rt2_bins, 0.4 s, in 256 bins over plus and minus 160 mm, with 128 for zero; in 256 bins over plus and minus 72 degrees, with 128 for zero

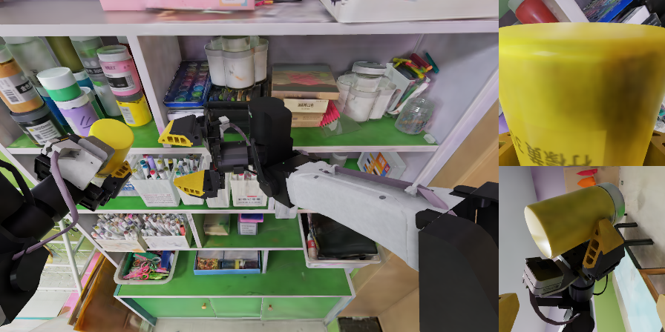R 372 146 344, -9 100 -2, -4 -3 -100, 94. L 391 279 343, 98 -21 -6, -20 -77 -60, 65. Camera 72 8 617, 73 0 -69, 0 -100 -1

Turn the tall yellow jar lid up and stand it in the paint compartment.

0 127 133 127 128 128 128 1 125 126 129 165 120 126 115
